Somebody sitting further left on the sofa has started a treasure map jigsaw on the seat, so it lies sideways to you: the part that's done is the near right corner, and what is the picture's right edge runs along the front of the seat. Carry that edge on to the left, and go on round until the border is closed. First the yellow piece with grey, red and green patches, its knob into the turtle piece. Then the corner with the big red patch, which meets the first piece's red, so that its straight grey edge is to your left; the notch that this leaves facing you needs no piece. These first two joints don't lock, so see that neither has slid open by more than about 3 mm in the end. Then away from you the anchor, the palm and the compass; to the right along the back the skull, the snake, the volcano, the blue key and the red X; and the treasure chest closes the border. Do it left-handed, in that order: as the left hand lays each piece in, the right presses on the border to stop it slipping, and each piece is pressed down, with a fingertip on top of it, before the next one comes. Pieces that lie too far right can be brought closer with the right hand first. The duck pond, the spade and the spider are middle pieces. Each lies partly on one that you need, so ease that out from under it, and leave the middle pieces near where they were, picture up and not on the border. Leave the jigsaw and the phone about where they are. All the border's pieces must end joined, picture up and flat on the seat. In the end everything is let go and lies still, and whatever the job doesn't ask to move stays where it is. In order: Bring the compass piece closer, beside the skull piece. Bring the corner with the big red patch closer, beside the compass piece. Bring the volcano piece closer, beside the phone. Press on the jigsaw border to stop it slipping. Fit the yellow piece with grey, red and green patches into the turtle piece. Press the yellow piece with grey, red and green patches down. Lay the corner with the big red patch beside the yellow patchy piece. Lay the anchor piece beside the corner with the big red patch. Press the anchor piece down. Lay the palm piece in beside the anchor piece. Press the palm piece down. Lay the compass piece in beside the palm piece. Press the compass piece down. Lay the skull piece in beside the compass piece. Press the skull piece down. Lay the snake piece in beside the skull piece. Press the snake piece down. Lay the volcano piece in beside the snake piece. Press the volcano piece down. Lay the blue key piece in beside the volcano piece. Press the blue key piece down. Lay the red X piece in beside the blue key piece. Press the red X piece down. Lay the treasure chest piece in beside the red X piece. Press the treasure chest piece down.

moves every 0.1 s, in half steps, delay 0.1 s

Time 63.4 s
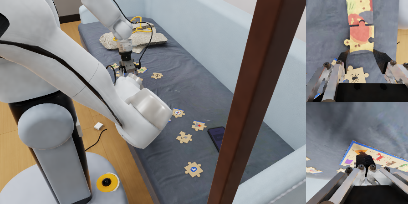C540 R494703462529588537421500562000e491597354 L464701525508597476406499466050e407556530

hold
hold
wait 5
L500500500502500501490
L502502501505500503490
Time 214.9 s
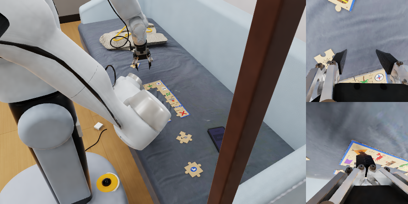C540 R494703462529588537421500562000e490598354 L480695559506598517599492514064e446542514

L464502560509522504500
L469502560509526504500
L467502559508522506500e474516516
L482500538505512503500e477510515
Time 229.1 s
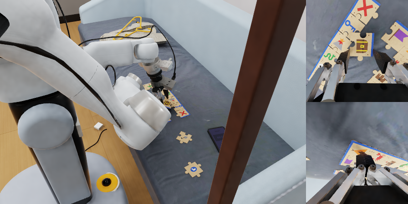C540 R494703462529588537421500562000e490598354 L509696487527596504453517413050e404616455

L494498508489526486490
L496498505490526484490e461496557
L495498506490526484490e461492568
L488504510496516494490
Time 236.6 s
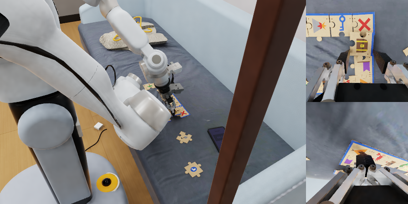C540 R494703462529588537421500562000e490598354 L516698472524597510539500408050e439572507

L501516494500490500490
L503514495500490500490
L501508498
hold
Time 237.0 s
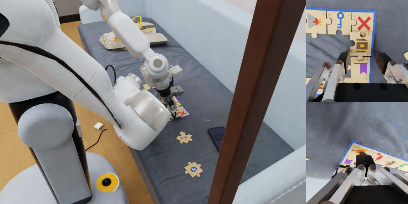C540 R494703462529588537421500562000e490598354 L517701471523597511544500410050e440575504

hold
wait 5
L496500494496500505490
L492498489493500510490
L495496491496502509490
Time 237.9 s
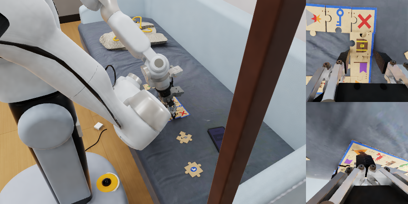C540 R494703462529588537421500562000e490598354 L516702470520597510545499411050e440575504

L504498495
L504502500
hold
hold
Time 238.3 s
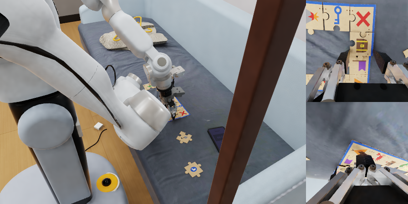C540 R494703462529588537421500562000e490598354 L516701469518598509545500411050e441575503

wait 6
L500504500
L500506500
L498504499
hold
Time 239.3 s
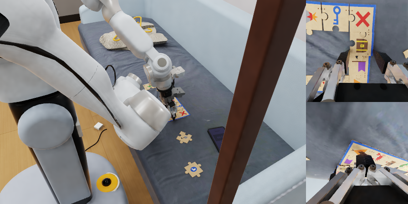C540 R494703462529588537421500562000e490598354 L516702469518598508544499410050e441575503

L499500502
L500500504
L500500504500498500490
L502500505
L502500505
L501500507
L501500507
L502500505
L502500505
L502500505
L502500505
L502500505
L502500505
L500500504
L500500504
L500500504
L500500504
hold
hold
hold
hold
hold
hold
hold
L502498501
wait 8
L500500500500500500514
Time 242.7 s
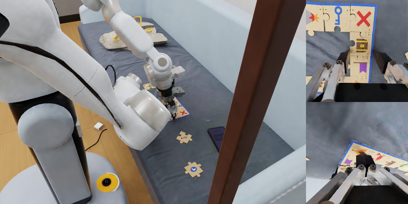C540 R494703462529588537421500562000e490598354 L516702470518598508545499411050e441575503

L500500500500500500511
L500500500500500500508
hold
hold
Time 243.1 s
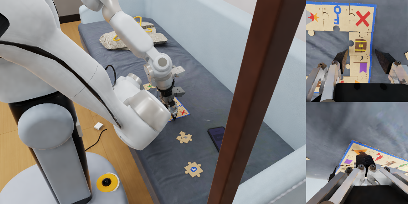C540 R494703462529588537421500562000e490598354 L516702470518598508545499411060e441575503

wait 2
L500494500
L500486500
L505490503500500500460
L512498503500500500460
L511504505500500500469
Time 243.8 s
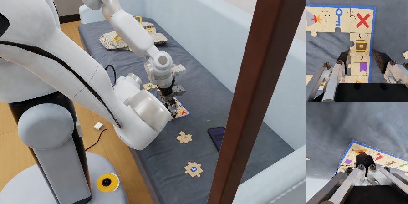C540 R494703462529588537421500562000e490598354 L517701471517598509545500411040e441574503

L511504501498500499488
L508506502
L504506500
L502506496
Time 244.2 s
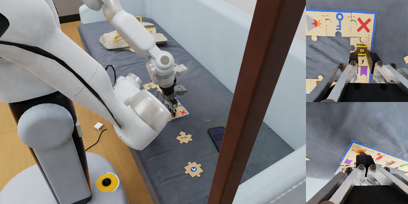C540 R494703462529588537421500562000e490598354 L518701472518598508546499411019e442574503

L500506496
L498508495
L497506496
L497504496
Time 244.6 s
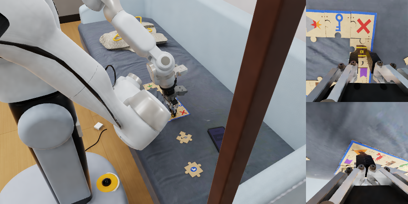C540 R494703462529588537421500562000e490598354 L519702472518598508546499411018e442575502

L497504496
L497504496
L497504496
L497504496
L497504496
L497504496
L497496496
L497488496
L493490497502500496540
L492492498504502491540
L484496497506504492535
